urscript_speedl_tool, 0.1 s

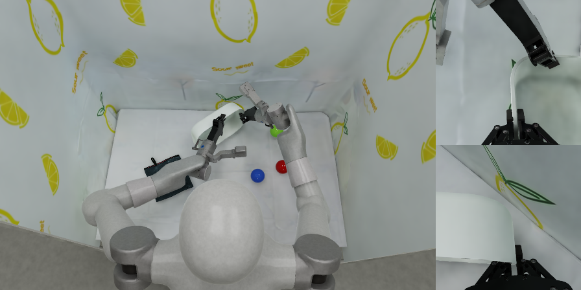R 100 1167 658, -45 76 47, 73 1 68, 6. L 15 1101 605, 37 13 92, 14 97 -19, 5. Camera 1288, 0 92 40, 100 1 0

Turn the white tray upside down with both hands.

speedl(in_tool([-0.008, 0.006, -0.001, -0.07, 0.35, 0.02]), a=5) # right
rq_move(255) # right
speedl(in_tool([0.018, 0.016, -0.007, 0.21, 0.08, 0.36]), a=5) # left
rq_move(255) # left
